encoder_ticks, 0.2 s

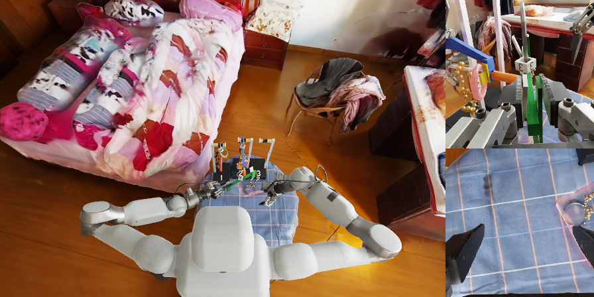R joints 28 9 -67 118 41 -37 -57, 351 -189 250, 5 46 -89, 98 -17 -4, 87. L joints -12 -26 85 -122 -63 -22 -5, 407 -22 296, 48 -86 -17, -87 -50 6, 17. Camera -100 -13 1442, 53 2 -84, 2 -100 -1
2366,2155,1285,3389,2510,1629,1396,87,1913,1748,3017,660,1327,1803,1994,17

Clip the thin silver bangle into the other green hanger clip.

2325,2159,1262,3366,2539,1619,1477,88,1930,1695,3005,615,1348,1832,1837,0
